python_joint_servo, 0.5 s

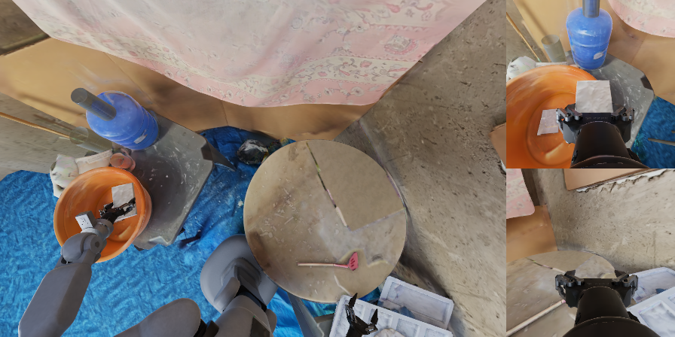R joints -118 68 57 128 33 -10 -9, 378 -370 216, 96 4 -27, 3 -100 -5, 102. L joints 13 65 74 -113 -113 20 0, 30 729 251, 35 44 -83, 79 -62 1, 94. Camera 385 260 1198, 13 11 -98, 63 -77 -1
right.servo_j([-2.056, 1.184, 0.994, 2.238, 0.582, -0.183, -0.165])
right.gripper.move(0.102)
left.servo_j([0.219, 1.141, 1.295, -1.964, -1.972, 0.342, 0.003])
left.gripper.move(0.094)

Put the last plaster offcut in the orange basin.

left.servo_j([0.173, 1.111, 1.410, -1.785, -1.894, 0.320, 0.127])
left.gripper.move(0.053)
